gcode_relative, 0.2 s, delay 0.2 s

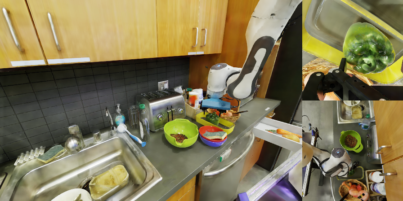R 466 -71 239, 21 -26 -94, 80 60 1, 86. Camera -16 584 630, 85 -39 -35, -44 -90 -6

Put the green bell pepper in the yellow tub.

G91 G1 X-0.3 Y-0.5 Z6.5 A0.0 B0.0 C0.0 S86.6
